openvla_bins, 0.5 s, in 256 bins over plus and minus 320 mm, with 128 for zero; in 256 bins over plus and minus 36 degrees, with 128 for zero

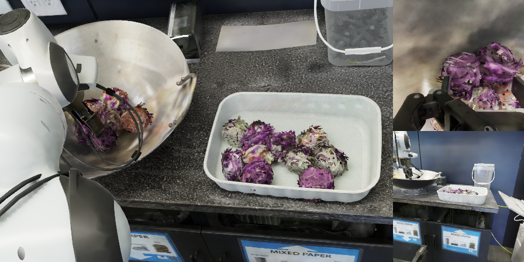R -245 -14 1047, 17 49 86, -71 -54 45, 79. Camera 873, -21 -59 -78

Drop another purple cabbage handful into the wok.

132 123 118 128 128 128 227
